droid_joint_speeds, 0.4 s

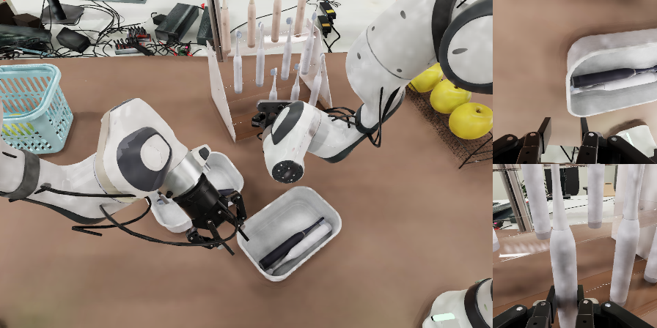R joints 23 40 18 -116 -132 123 154, 609 -167 64, 92 1 -39, -1 -100 -3, 24. L joints -76 19 7 -127 -77 145 -35, 154 -54 133, -36 -53 -77, 58 -77 25, 39. Camera -111 -69 769, 59 -1 -80, -2 -100 0

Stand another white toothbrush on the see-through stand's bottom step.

[-0.11, 0.03, 0.11, -0.01, -0.06, -0.07, -0.02, 1.00, 0.01, 0.01, 0.00, 0.01, -0.01, -0.01, 0.03, 0.57]
